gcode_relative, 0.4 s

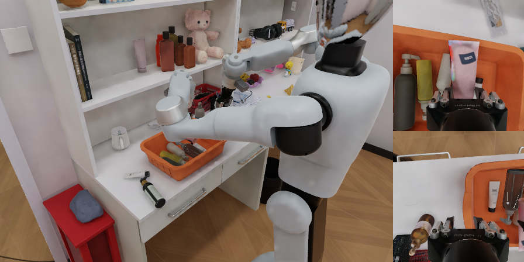R 521 -243 175, 29 -4 -96, 15 99 1, 43. L 595 -63 120, 12 -19 -97, 4 -98 20, 49. Camera -159 778 835, 54 -66 -53, -78 -63 0

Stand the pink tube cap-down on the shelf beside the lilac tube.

T1 G91 G1 X0.0 Y0.0 Z0.0 A0.0 B0.0 C0.0 S41.9
T2 G91 G1 X-1.5 Y2.0 Z36.6 A0.0 B0.0 C0.0 S21.9
